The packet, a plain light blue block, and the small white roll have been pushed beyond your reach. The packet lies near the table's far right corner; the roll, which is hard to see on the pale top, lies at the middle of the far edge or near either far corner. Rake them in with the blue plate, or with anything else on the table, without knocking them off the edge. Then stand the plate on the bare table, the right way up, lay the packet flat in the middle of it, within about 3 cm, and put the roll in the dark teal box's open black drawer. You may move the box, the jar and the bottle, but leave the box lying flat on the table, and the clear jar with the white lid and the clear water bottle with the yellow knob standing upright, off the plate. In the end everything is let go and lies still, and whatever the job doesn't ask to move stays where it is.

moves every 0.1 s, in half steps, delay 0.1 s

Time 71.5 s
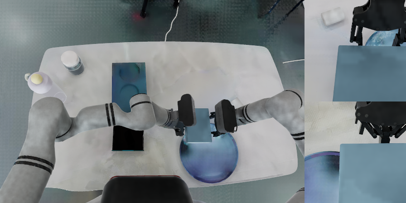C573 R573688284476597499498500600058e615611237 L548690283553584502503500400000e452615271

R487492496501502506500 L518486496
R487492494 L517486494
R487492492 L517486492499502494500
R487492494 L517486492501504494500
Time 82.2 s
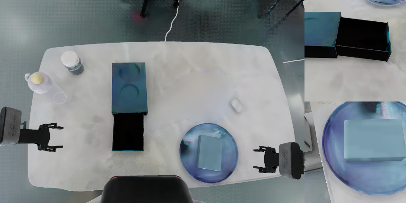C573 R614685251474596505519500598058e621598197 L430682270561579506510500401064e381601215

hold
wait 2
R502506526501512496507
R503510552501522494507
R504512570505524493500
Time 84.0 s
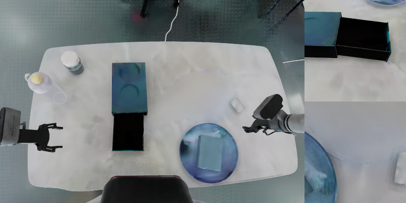C573 R618693290494598521570489571063e621607221 L429682270561579507510500401064e381601215

R504512546501520494500
R501508548503516495500
R499506536504510497500
R500508528502508498500
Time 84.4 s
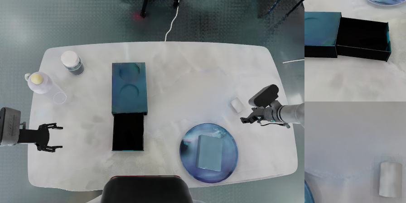C573 R619695298500597523578486561063e619609227 L429682270561579507510500401064e381601215

R501506524502510498500
R499504522502508498500
R500506518502506498500
R498504516
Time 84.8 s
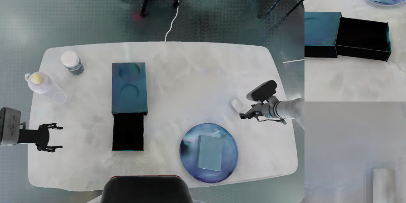C573 R620696302503597523581484556063e618610231 L429682270561579507510500401064e381601215

R500504514500504498500
R500504516500506498500
R500504514502506498500
R499502508
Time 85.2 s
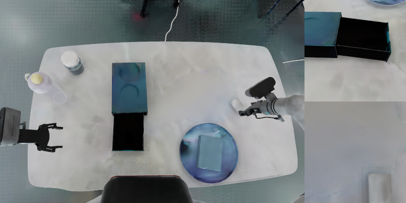C573 R620697305505597523584483552063e617611234 L429682270561579507510500401064e381601215

R499502504
hold
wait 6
R492522515
R486542530
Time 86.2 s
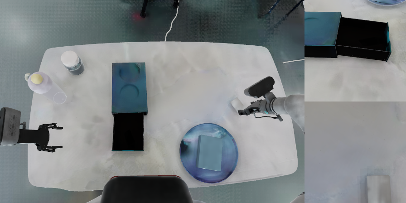C573 R620698306506597524584482551063e616612235 L429682270561579507510500401064e381601215

R482552533
R486552530
R492538517
R493522511
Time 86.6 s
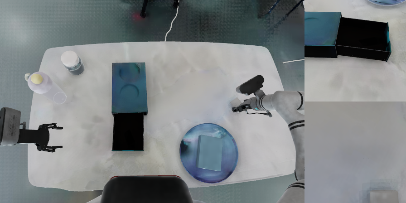C573 R617708312506597524584482551063e611617241 L429682270561579507510500401064e381601215

R499510504500500500460
R500504500500500500460
R502500500500500500460
R502500500500500500467
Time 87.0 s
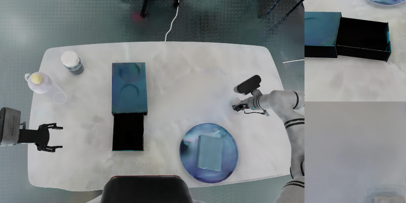C573 R617709313506597524584482551032e610618242 L429682270561579507510500401064e381601215

R502500500500500500470
R500500500500500500470
R500500500500500500470
R498472500
R498442498
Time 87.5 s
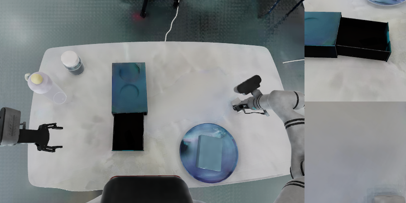C573 R617709313506597524584483552031e610617242 L429682270561579507510500401064e381601215

R479420495
R460416485
R443418482
R443420480
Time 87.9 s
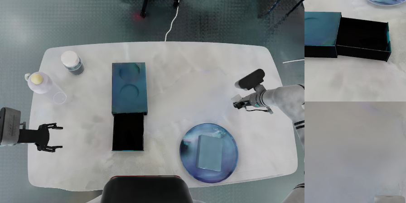C573 R609694312505597524584483551031e614611240 L429682270561579507510500401064e381601215

R437422480
R435420483
R443428486e497478519
R450436489e493482521
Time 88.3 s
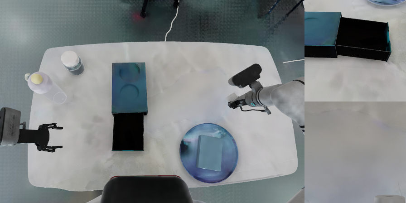C573 R596678307505597524584483551031e615604241 L429682270561579507510500401064e381601215

R473466492
R492488499
R504498497
hold
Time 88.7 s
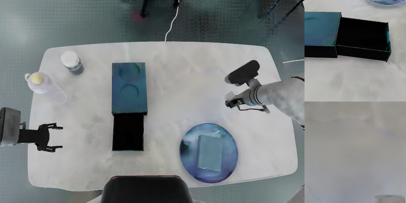C573 R591672306505597524584483552031e614602244 L429682270561579507510500401064e381601215

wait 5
R486504504498500502490e495504507
R447516511499500508490e483516523
R387532518498498518490e466534543
R333542517495494525490e442546563
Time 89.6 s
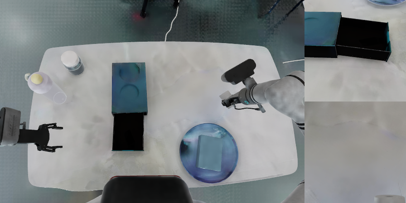C573 R584674308502597523585486551031e611604247 L429682270561579507510500401064e381601215

R291544507491492525490e420550576
R262542486489490526490e396550581
R248536462487486524490e381546575
R253532433486482518490e368538565
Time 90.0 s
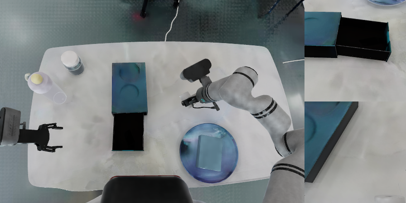C573 R543682307485597517585504553031e595613261 L429682270561579507510500401064e381601215

R272528410486480512490e365530549
R304524396487480508490e371522532
R347520398491482505490e391516517
R391516412494486501490e416512506
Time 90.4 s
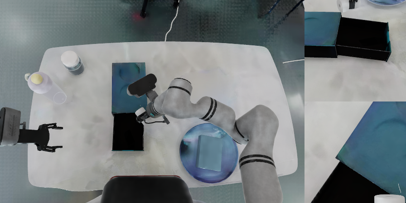C573 R501688290476597505578516560031e571619270 L429682270561579507510500401064e381601215

R438510444496492501490e446506501
R474506475e478502499
R493504495
hold
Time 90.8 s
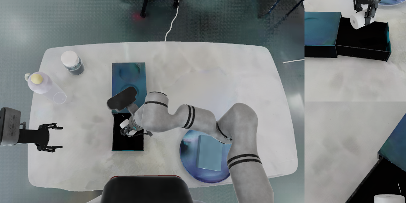C573 R490690280475597502575518564031e561620270 L429682270561579507510500401064e381601215

hold
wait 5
R500526500
R500546500
R504548497500500498490
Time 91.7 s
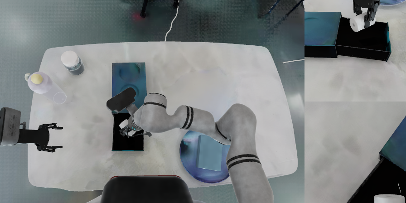C573 R490693280475597502575518564031e561621270 L429682270561579507510500401064e381601215

R500538498
R500532498
R500526498
R500522500
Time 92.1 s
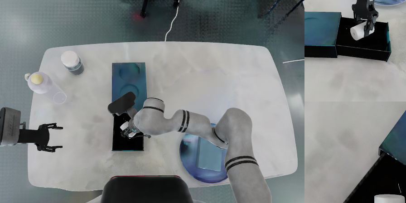C573 R490701280476597502575517564031e561625268 L429682270561579507510500401064e381601215

R500518500
R502514500e503494504
R502514500e503492504
R503512504
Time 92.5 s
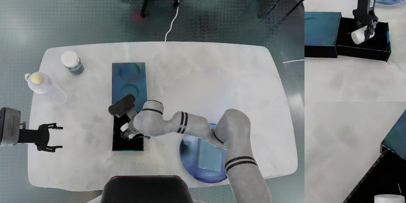C573 R490704279476597502575517564031e561626267 L429682270561579507510500401064e381601215

R502512502
R502510502
R500504500500498500526
R500502500500500500526
